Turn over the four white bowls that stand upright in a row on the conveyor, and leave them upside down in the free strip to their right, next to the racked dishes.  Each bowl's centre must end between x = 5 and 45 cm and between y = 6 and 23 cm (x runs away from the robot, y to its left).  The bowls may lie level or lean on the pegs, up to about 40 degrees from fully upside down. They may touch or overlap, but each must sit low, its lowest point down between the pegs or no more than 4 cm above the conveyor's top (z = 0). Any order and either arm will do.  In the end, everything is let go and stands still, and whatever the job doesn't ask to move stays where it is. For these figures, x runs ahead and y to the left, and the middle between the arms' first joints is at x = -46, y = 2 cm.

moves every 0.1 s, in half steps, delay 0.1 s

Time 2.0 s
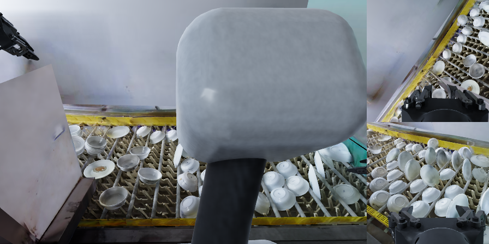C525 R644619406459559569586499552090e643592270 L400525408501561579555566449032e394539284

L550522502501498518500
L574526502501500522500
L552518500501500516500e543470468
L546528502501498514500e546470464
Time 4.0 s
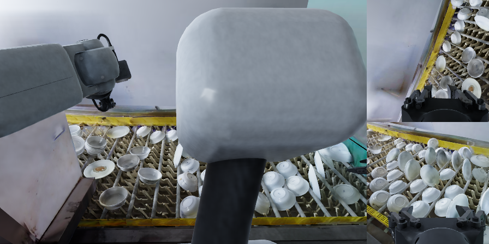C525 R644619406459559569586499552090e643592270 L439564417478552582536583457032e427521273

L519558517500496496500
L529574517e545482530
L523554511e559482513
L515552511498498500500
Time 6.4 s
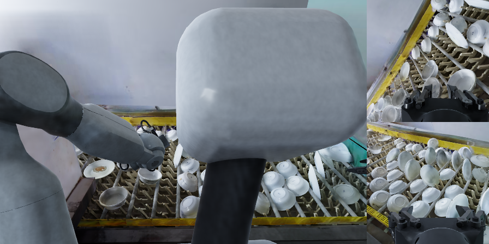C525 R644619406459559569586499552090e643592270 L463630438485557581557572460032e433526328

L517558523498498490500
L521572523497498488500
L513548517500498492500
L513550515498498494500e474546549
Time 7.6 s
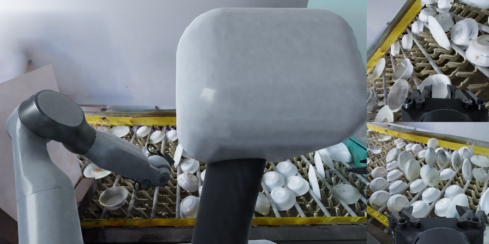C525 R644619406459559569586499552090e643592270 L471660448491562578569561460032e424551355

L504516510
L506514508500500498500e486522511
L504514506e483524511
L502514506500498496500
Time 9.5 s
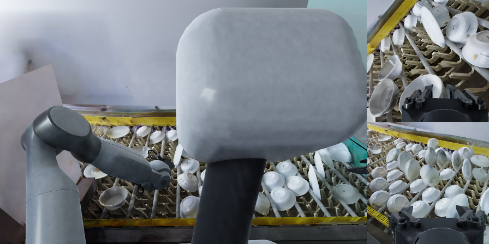C525 R644619406459559569586499552090e643592270 L472674457494564576572555459025e423564363

L497532528e495538516
L501516516500500498476
L500504504500500498477
L502500500500500498487
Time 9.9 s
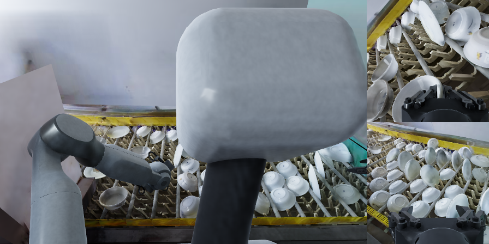C525 R644619406459559569586499552090e643592270 L471678461494564576572555459011e422569365

L504498496500500498493
L504498496500500500493
L504500496500500500493
L504488494
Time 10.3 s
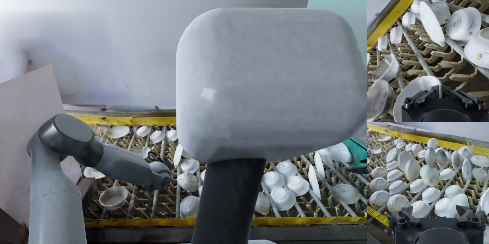C525 R644619406459559569586499552090e643592270 L471677461494564576573555459008e422569365

L504474492
L504456492
L504444494
L504462498
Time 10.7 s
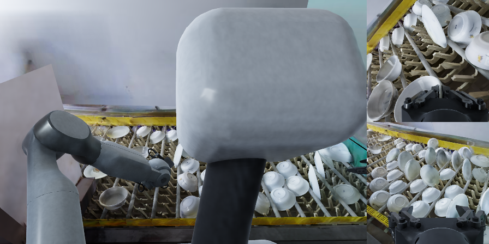C525 R644619406459559569586499552090e643592270 L471672459494565576572555459007e421566363

L504484500
hold
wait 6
L485462517486506507493
L470426533475512515493
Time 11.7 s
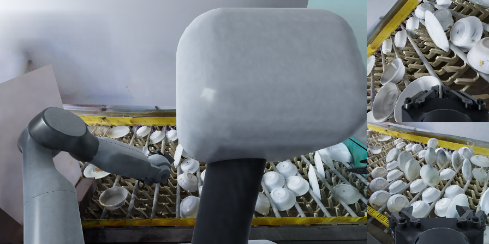C525 R644619406459559569586499552090e643592270 L472669458495567574571554456007e421562361

L450390575481514517493
L446406581479514517493e565442487
L457444554486540541493e586444492
L477466531497572566493
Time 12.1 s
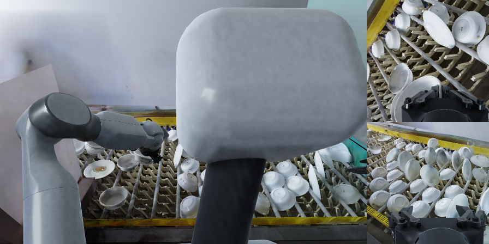C525 R644619406459559569586499552090e643592270 L465654468495579561555554436007e429551357

L490498504495584572493
L492502500493586570493
L490500498493584570493e526488495
L490498498495584572493e512494495
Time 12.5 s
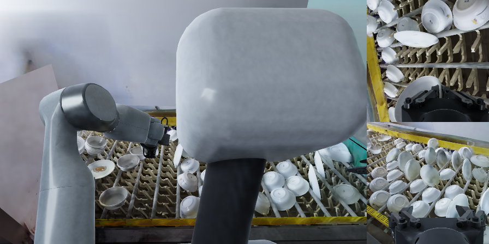C525 R644619406459559569586499552090e643592270 L463651471492577563467558425007e444544355

L500502498493584568493
L500504496493584568493
L496500500493584570493e516492495
L492500498493584570493e498498498
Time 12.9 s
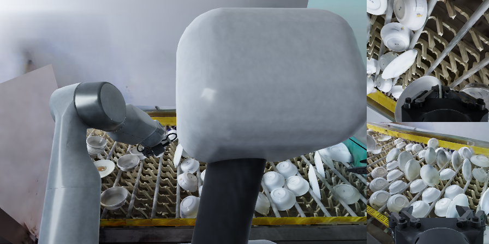C525 R644619406459559569586499552090e643592270 L463651471494577564413527459007e449542354

L500502500493586568493
L498504496493584568493
L500508504506552550493e500504504
L504516510519522529493e487514513
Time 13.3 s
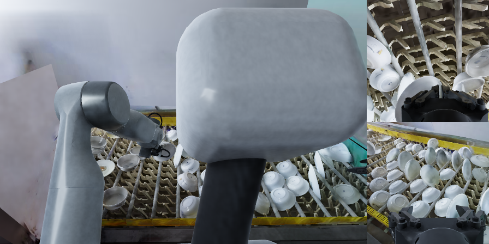C525 R644619406459559569586499552090e643592270 L463651471494575566404479516007e452541353

L518530505523514521493
L520534501521514523493
L514534505521512525493e494538532
L516534507521510525493e486548539
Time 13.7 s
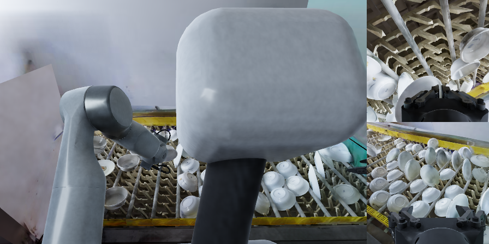C525 R644619406459559569586499552090e643592270 L466654474488558580413455521007e452547358

L516538505521510523493
L518538507523508525493
L510558506519504519493e494578548
L510572506514502509493e486584547
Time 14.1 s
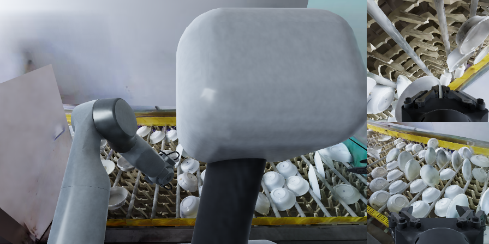C525 R644619406459559569586499552090e643592270 L469662476485542589424438516007e452558366

L500558506510500506493
L502544504506500502509
L502534506e475548519
L500530504504500502500e461548516
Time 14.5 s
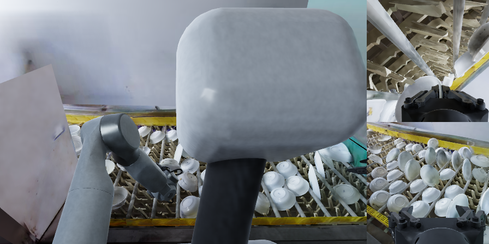C525 R644619406459559569586499552090e643592270 L469671477484537592425435513007e450569372

L498528500502500498514
L500528496498500496505
L500518496e462526504
L498512498498498496500e448530502
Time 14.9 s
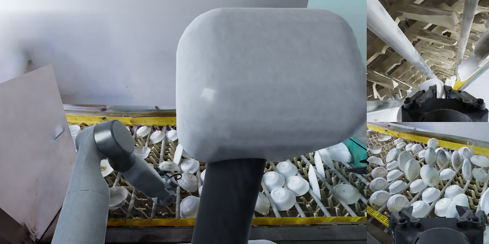C525 R644619406459559569586499552090e643592270 L468675477484536592425435512014e444575373

L498518498496496492500
L502516498498498494500
L500516498496498492500e460530500
L498520496495496488500e450534498
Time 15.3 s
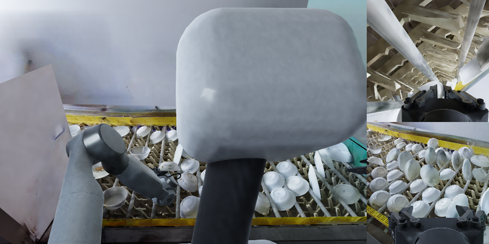C525 R644619406459559569586499552090e643592270 L468677476484539591422439513013e437579373

L496516498495494488500
L502510498
Le490510500
L500504500e492510500
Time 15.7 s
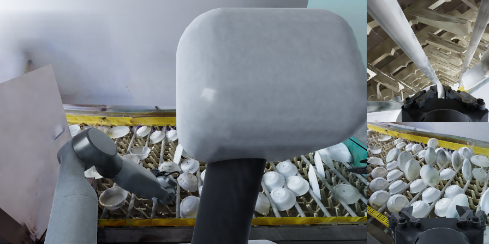C525 R644619406459559569586499552090e643592270 L468679476484541590418443512013e432582373

L500504500
hold
L498504500
L498504500
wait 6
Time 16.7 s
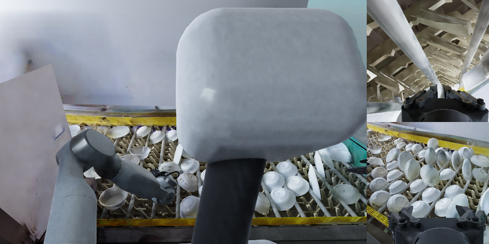C525 R644619406459559569586499552090e643592270 L468679476484542590418443512013e431583373

L501498484
L502496468496500500500
L508494454494502498500
L507490448494500498500e465488486
L507486442492500498500e461488484
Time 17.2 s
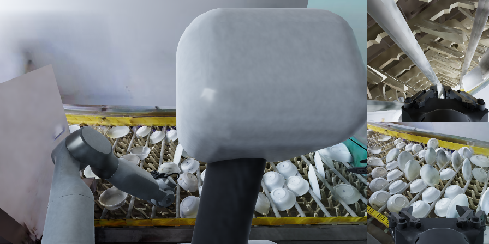C525 R644619406459559569586499552090e643592270 L468678470484544588418444513013e429581372

L511484439492502496500
L507464482494496504500
L501452522495490514500
L486448551500488508519
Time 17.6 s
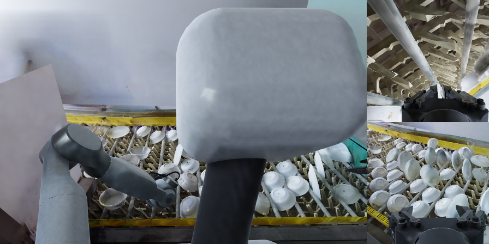C525 R644619406459559569586499552090e643592270 L468674462481549585420442515013e425578369

L465460556504486498519e490506498
L456476546502486496513e480516499
L452480536506486492500
L449480526507488488500
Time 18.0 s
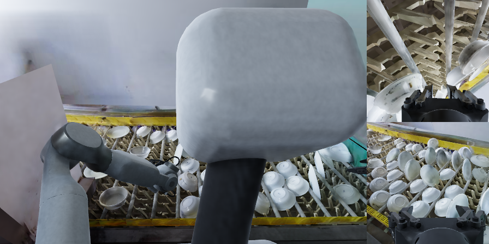C525 R644619406459559569586499552090e643592270 L462667472473547584419442506030e424577369

L445482521507488488500
L467486514506494492500
L477490513508496494500
L477492513510494494500
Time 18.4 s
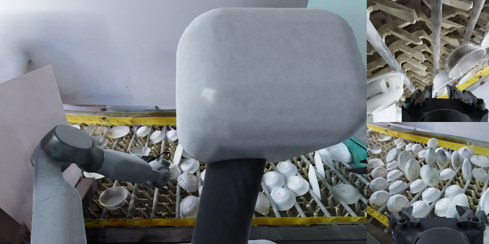C525 R644619406459559569586499552090e643592270 L453664476471545584415448499030e420578367

L473496511508494496500
L478498509506496496500
L480498507504496496500
L484500505504496498500
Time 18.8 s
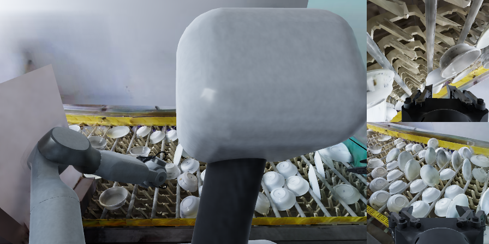C525 R644619406459559569586499552090e643592270 L448663478469542585413451493030e417580367

L486498507504498498500
L486500507504498498500
L484500505504496496500
L490500502
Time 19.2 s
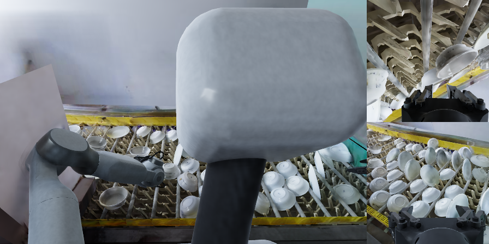C525 R644619406459559569586499552090e643592270 L445663480469540586412453490030e416580367

L496500500
hold
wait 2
L495518516504500502500
L488538533506500504500
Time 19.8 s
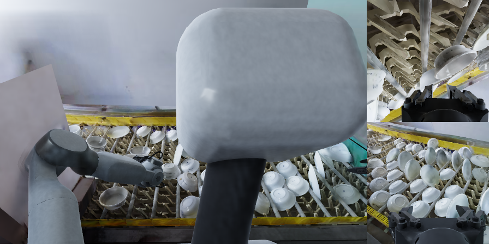C525 R644619406459559569586499552090e643592270 L444663480468539586412454489030e416582367

L482548539504500504492
L480542539504500504492
L484528537504500502494
L487524531
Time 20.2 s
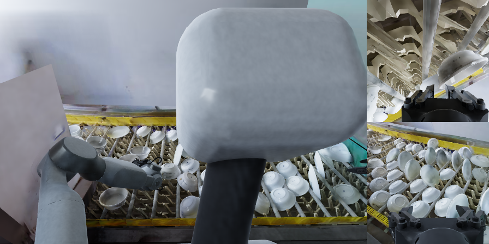C525 R644619406459559569586499552090e643592270 L441671488468536588413452487024e420589370

L493508518500500502476
L498502506500500502477
L502500500500500502486
L502502500500500500492
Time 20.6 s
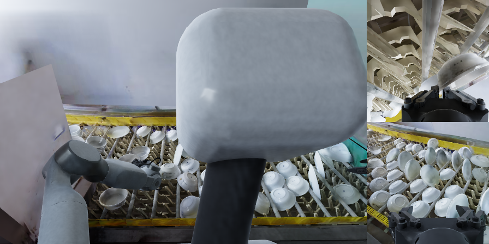C525 R644619406459559569586499552090e643592270 L440673491467535588413452487008e421591371

L502502500500500500492
L502502500500500500492
L502490496
L502476494
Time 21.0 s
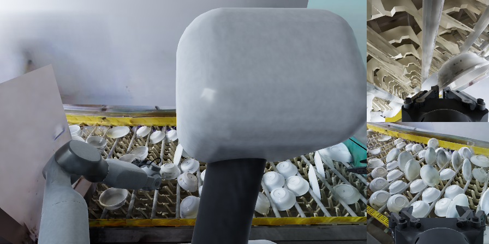C525 R644619406459559569586499552090e643592270 L440673491467535588413452487009e421591371

L502456494
L502442496
L502460498
L502484500
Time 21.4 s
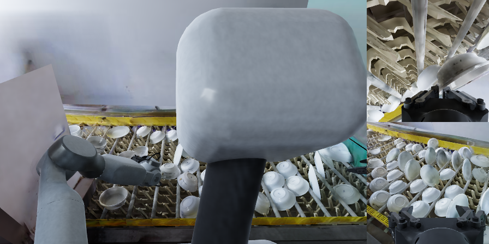C525 R644619406459559569586499552090e643592270 L440665489467535588413452487008e419586369

hold
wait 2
L503478488486500497492
L507456476474500493492
L513436477474504493492
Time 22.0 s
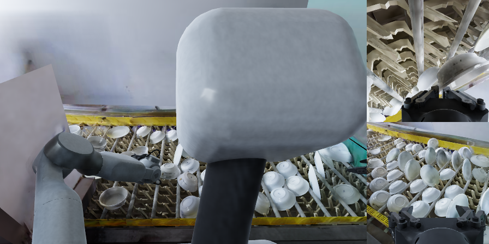C525 R644619406459559569586499552090e643592270 L440663486467545583412453491008e418581367

L517450477472506495492
L513464473468504498492
L513460475470504497492
L511458479472506497492
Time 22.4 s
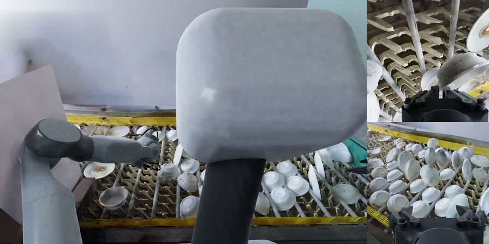C525 R644619406459559569586499552090e643592270 L443656480471565571411454506008e416570363

L513462479472508495492
L511464479472506495492e531442484
L511462479472506495492e543438488
L500468494499466474492
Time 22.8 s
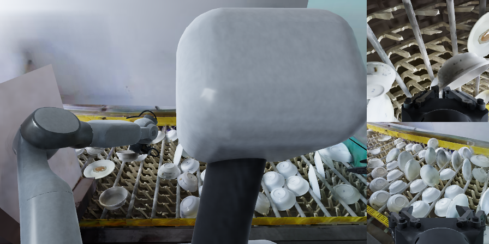C525 R644619406459559569586499552090e643592270 L447651474478580555410461522008e418563360

L490482504522422451492
L496502500525410443492
L502502500525412441492
L500498502525410441492
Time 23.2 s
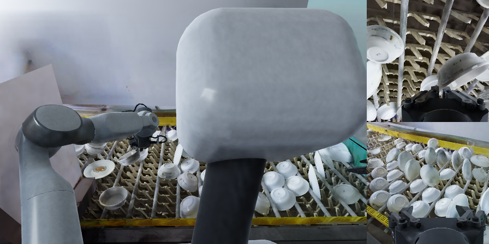C525 R644619406459559569586499552090e643592270 L445649474476580555406495467008e419563360

L500498502525410439492e490524508
L502500502525412439492
L498498502525410441492
L500500502525410441492
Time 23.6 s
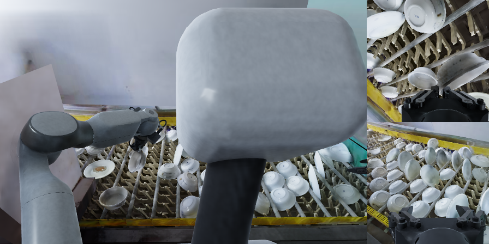C525 R644619406459559569586499552090e643592270 L445649474475581554454539420008e417567362

L504500504525410441492
L502500502525410441492
L482484507531392438492e667346474
L473480489541398446492e630362458
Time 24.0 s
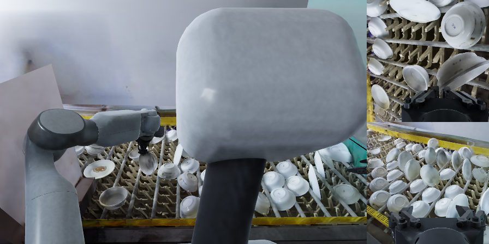C525 R644619406459559569586499552090e643592270 L453653472483585551513553416008e423563362

L474480469552406455492e588382450
L464478464545422470492e570402453
L469494437543432476492e540422454
L480506423543446480492e512446461
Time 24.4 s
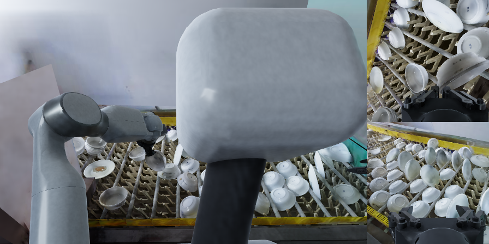C525 R644619406459559569586499552090e643592270 L456652472483578560545560434008e432552359

L489514430528468491492e505468474
L511524429524482491492
L531520440527490487492
L547528436527492483492
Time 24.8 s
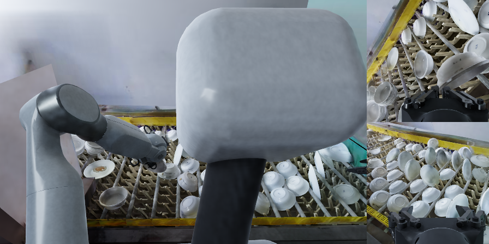C525 R644619406459559569586499552090e643592270 L456653461476564573563567462008e433547355

L547532438529492481492
L545538436527496481492e457558528
L541540438527496479492e456572536
L532558456523498483492
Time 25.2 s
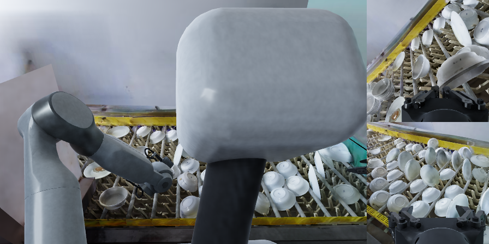C525 R644619406459559569586499552090e643592270 L464658450480549585574564481008e428553358

L525570475518502493492
L509558488510500500492
L502546494506500500508e497556526
L498534504506500500500e491554520
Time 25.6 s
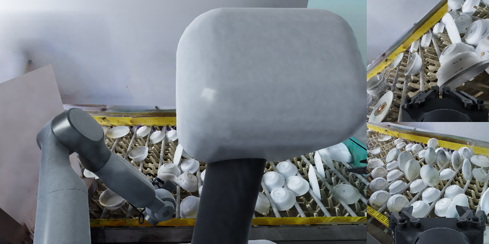C525 R644619406459559569586499552090e643592270 L468669445483539591578562488008e429567366

L496534500502498500500
L500518502502498500514
L496518498500498500505
L496520496498498496500e484522503
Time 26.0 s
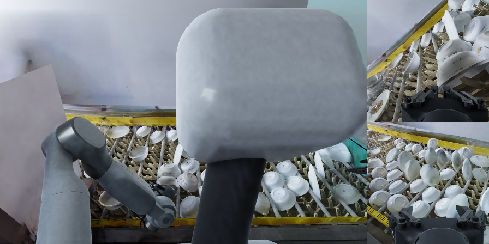C525 R644619406459559569586499552090e643592270 L468674445482538591578561490016e427573369

L498518496498498494500e480522501
L496516496498496492500
L500514498496496490500
L498512500496498492500
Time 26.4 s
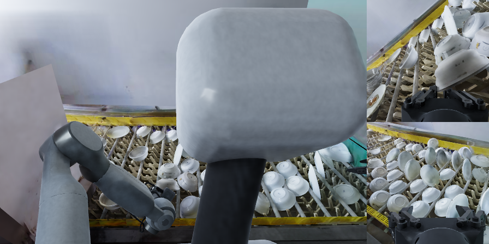C525 R644619406459559569586499552090e643592270 L468678444482541589582557490014e425576369

L498510498498496490500
L498514496495494488500
L500512498496496490500
L500504500
